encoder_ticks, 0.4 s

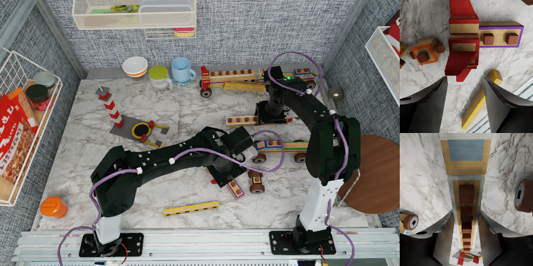R joints 10 113 93 -57 6 98, 428 -211 91, 24 -6 -97, -97 -2 -24, 32. L joints -62 112 91 -53 0 -1, 196 -50 83, 14 -24 -96, -87 -50 0, 49. Camera -117 3 859, 54 1 -84, -1 -100 -2
2162,3339,3110,1402,2116,3166,32,1346,3327,3084,1448,2047,2035,49

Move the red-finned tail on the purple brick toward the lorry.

2178,3455,3232,1251,2060,3195,0,1348,3332,3084,1446,2046,2030,49
